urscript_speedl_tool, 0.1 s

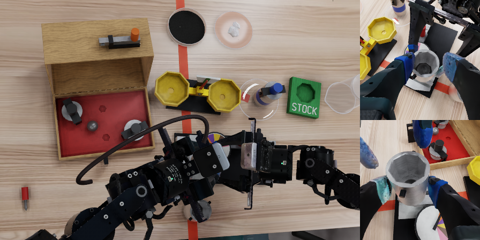R 208 769 89, -91 41 8, 8 0 100, 40. L 205 721 84, 76 56 33, 41 -1 -91, 34. Camera 873, 20 96 21, 98 -20 0

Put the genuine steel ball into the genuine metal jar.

speedl(in_tool([0.000, 0.000, 0.000, 0.00, 0.00, 0.00]), a=5) # right
rq_move(255) # right
speedl(in_tool([0.000, 0.000, 0.000, 0.00, 0.00, 0.00]), a=5) # left
rq_move(156) # left
